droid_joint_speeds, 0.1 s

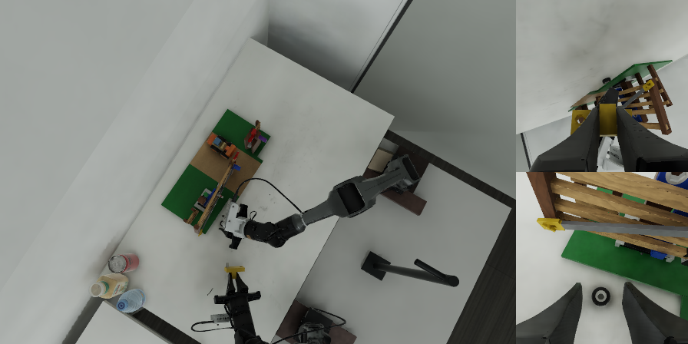R joints 56 137 -106 -52 36 76, 414 132 42, 69 18 -70, 26 -97 0, 35. L joints 30 94 -26 -89 57 -8, 303 263 80, 61 -59 -52, 79 50 36, 14. Camera 291 131 1440, 8 -14 -99, -86 -50 0

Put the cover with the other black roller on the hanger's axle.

[-0.01, 0.06, -0.01, -0.09, -0.06, 0.05, 0.67, 0.00, 0.00, 0.00, 0.00, 0.00, 0.00, 1.00]
